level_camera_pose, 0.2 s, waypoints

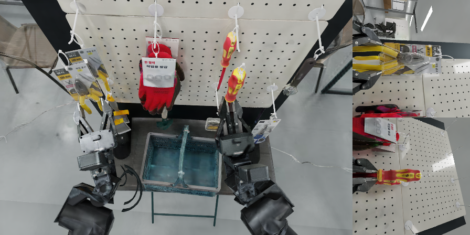R 122 509 293, -14 -49 86, 99 0 17, 9. L -221 552 311, -24 -32 92, 97 -1 25, 52. Camera 1060, 0 90 45, 100 1 0
R530627323486451586599500517009 L445638328476468592597499525052

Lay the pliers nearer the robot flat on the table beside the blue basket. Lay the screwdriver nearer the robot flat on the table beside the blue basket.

R530629323486451586599501517000 L445638327476469592597499525035
